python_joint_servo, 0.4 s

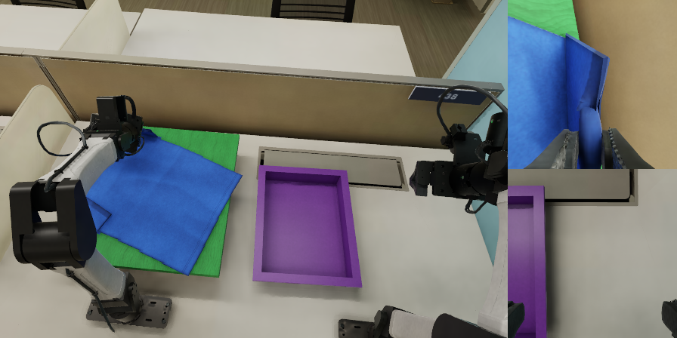R joints -13 77 98 -84 -7 -13, 275 -352 315, 46 1 -89, 2 -100 0, 81. L joints 10 95 66 -13 -4 -74, 456 404 167, 72 20 -66, 69 -16 70, 12. Camera -92 12 858, 55 3 -84, 10 -99 3
right.servo_j([-0.229, 1.345, 1.703, -1.459, -0.114, -0.219])
right.gripper.move(0.081)
left.servo_j([0.171, 1.651, 1.151, -0.219, -0.077, -1.292])
left.gripper.move(0.012)

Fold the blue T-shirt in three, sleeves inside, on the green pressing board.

left.servo_j([0.173, 1.659, 1.160, -0.242, -0.072, -1.288])
left.gripper.move(0.000)
